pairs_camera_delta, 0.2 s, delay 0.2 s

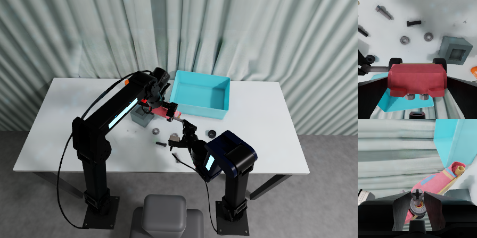R 26 17 921, -31 -78 55, -4 59 81, 21. L -84 -41 899, 10 30 95, -91 -36 21, 93. Camera 1003, 2 -54 -84

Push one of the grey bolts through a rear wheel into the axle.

R: position x=-14 y=-2 z=+4 rotation rx=-0.5 ry=-0.1 rz=-0.6 grip=-21 | L: position x=+0 y=+0 z=+1 rotation rx=-0.1 ry=+0.1 rz=+0.2 grip=-40
